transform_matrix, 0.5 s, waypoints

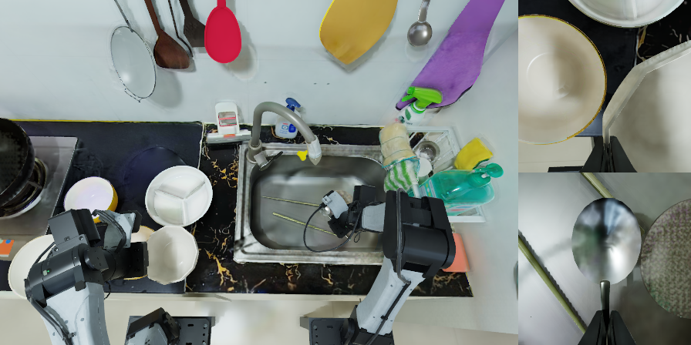R 334 -251 59, 29 18 -94, 62 -78 4, 6. L 164 272 335, 27 -11 -96, 8 -99 14, 4. Camera 63 14 1003, 43 -1 -90, 1 -100 1
right matrix: 0.727 0.624 0.285 0.334 0.600 -0.780 0.178 -0.251 0.334 0.042 -0.942 0.059; gripper: 0.006
left matrix: 0.960 0.081 0.269 0.164 0.116 -0.987 -0.114 0.272 0.256 0.141 -0.956 0.335; gripper: 0.004

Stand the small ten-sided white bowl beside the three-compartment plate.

right matrix: 0.728 0.624 0.286 0.334 0.599 -0.781 0.178 -0.251 0.334 0.042 -0.942 0.059; gripper: 0.000
left matrix: 0.980 0.042 0.193 0.178 0.057 -0.996 -0.069 0.205 0.189 0.079 -0.979 0.252; gripper: 0.000
